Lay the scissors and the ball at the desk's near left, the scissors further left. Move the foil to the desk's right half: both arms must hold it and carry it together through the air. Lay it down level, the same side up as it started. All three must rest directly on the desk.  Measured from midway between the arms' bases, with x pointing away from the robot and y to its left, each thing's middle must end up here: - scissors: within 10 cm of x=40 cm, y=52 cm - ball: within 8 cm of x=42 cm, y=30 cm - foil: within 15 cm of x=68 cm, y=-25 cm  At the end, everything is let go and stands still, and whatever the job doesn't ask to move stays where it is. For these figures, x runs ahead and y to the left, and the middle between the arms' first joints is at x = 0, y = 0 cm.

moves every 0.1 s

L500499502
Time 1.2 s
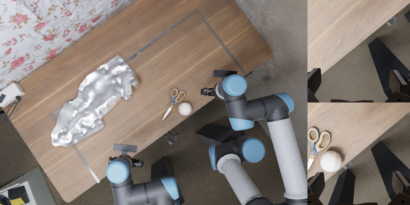C586 R570786276500600498600499492085 L470785202502600496600498491085

L499496507499500498500
L497491514499501496500
L494487523498502494500
L491485531498502492500
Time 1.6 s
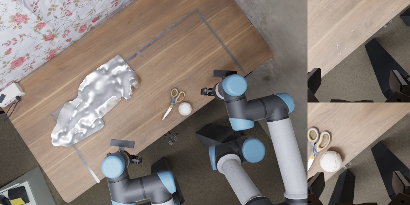C586 R570786276500600498600499492085 L469781208506600495599493489085

L487484539498502490500
L481484546498502487500
L475486553499502486500
L468491558499502485500
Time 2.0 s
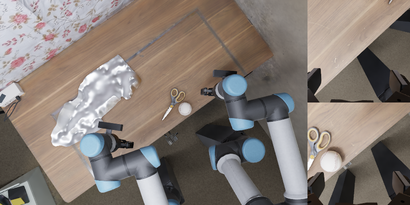C586 R570786276500600498600499492085 L463776223519598493597480487085

L462496561501502484500
L454503563502502483500
L446511564504501482500
L438520562505500482500
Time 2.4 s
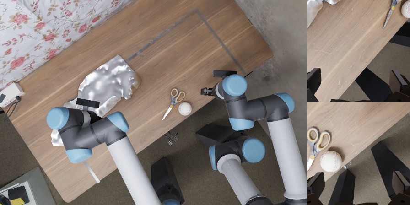C586 R570786276500600498600499492085 L448775246538592495591461484085

L432529557506499482500
L427537551508498482500
L424545544509497483500
L423551535510496484500
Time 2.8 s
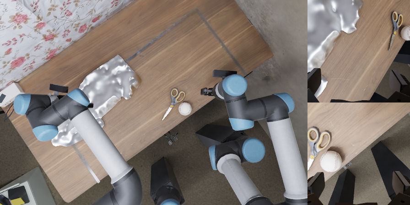C586 R570786276500600498600499492085 L419789267559580506579443481085

L424556526511496486500
L426560517512495487500
L430562510512495488500
L437561502511494489500
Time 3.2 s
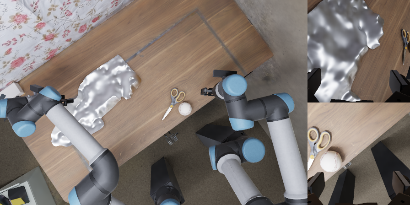C586 R570786276500600498600499492085 L393809274570568521571434476085

L444558497510494491500
L452554492510494492500
L460548491509495494500
L469540490507496495500
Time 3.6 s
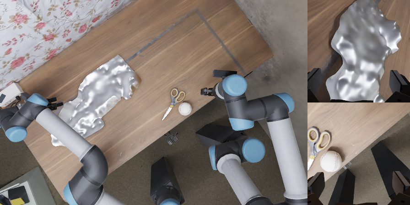C586 R570786276500600498600499492085 L376827272574558534567431472085

L478530491505497497500
L487520494503498497500
L495510496
L499505499
